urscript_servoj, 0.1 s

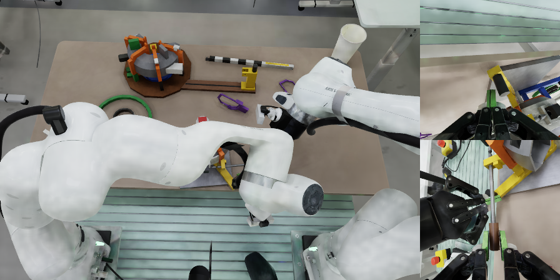R joints 52 -25 -31 -153 28 112 -76, 234 -171 109, -49 45 -75, 86 10 -50, 15. L joints -55 22 -29 -108 39 101 70, 198 -100 56, 43 37 -82, -26 92 28, 0. Camera -150 0 1036, 44 0 -90, 2 -100 1
servoj([0.9087, -0.4357, -0.5385, -2.6774, 0.4809, 1.9550, -1.3303]) # right
rq_move(209) # right
servoj([-0.9682, 0.3811, -0.4975, -1.8829, 0.6795, 1.7705, 1.2236]) # left
rq_move(255) # left

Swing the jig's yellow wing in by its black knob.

servoj([0.9162, -0.4247, -0.5364, -2.6703, 0.4867, 1.9578, -1.3286]) # right
rq_move(255) # right
servoj([-0.9688, 0.3793, -0.4995, -1.8848, 0.6701, 1.7621, 1.2220]) # left
rq_move(254) # left
